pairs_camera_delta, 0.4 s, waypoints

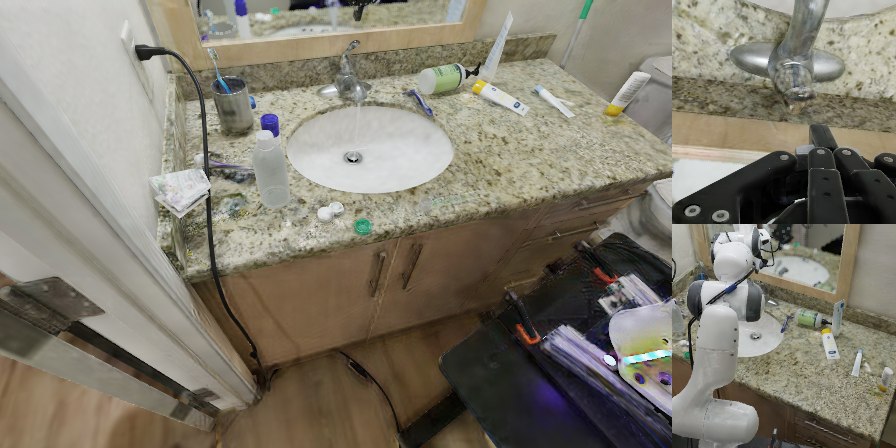R 49 -475 735, -17 34 93, -92 27 -27, 0. Camera 509, 3 -61 -79

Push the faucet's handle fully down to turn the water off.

position x=+0 y=-6 z=+8 rotation rx=+0.9 ry=+1.7 rz=+0.8 grip=-1
